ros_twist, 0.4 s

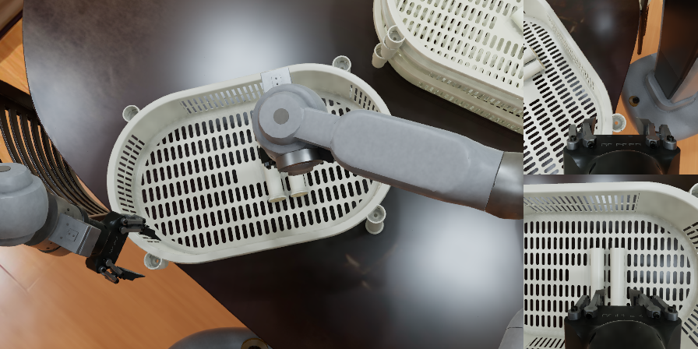R 452 -49 128, 10 -6 -99, 25 -96 8, 36. L 277 173 123, -9 -49 -87, -94 34 -9, 62. Camera 171 -17 1194, 23 1 -97, 6 -100 0

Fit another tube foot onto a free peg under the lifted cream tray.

right_twist: {linear: {x: 0.009, y: 0.000, z: -0.028}, angular: {x: -0.06, y: -0.04, z: 0.00}}
right_gripper: {position: 0.036}
left_twist: {linear: {x: 0.002, y: -0.002, z: -0.009}, angular: {x: 0.00, y: 0.00, z: 0.00}}
left_gripper: {position: 0.062}
